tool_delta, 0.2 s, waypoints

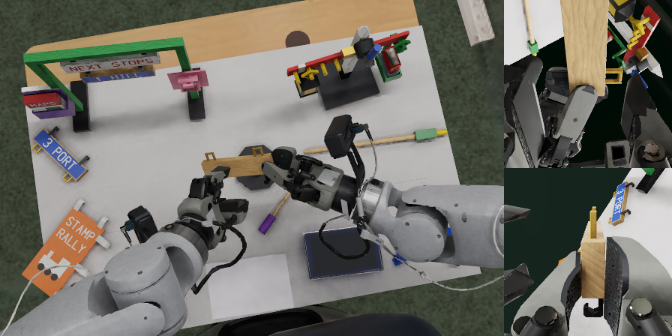R 26 955 170, -92 10 38, 34 71 62, 12. L -38 934 133, 35 70 62, -28 -56 78, 42. Camera 1186, 0 99 17, 100 0 0

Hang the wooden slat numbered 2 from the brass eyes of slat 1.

R500500499500500500488 L503501500501501500499
